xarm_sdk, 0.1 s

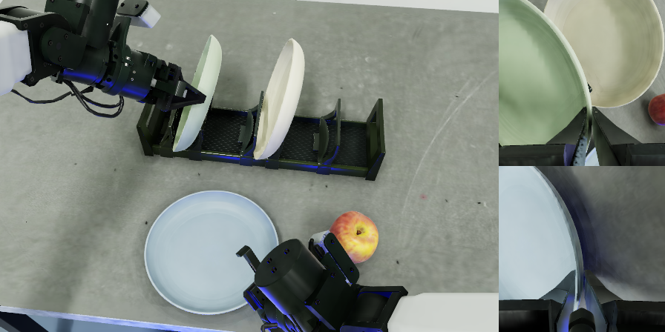R 177 4 21, 36 48 -80, -48 -64 -60, 7. L 394 118 168, 36 -68 -64, -58 -70 42, 4. Camera -36 -19 623, 58 8 -81, 14 -99 0
right.set_servo_cartesian([177.0, 4.0, 20.5, -142.8, -0.2, -36.8])
right.set_gripper_position(63)
left.set_servo_cartesian([394.4, 117.7, 168.5, 146.6, -40.3, -16.9])
left.set_gripper_position(38)

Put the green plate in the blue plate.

right.set_servo_cartesian([177.6, 4.0, 20.8, -143.3, -0.6, -36.8])
right.set_gripper_position(208)
left.set_servo_cartesian([392.1, 115.3, 180.5, 147.2, -40.6, -16.9])
left.set_gripper_position(0)
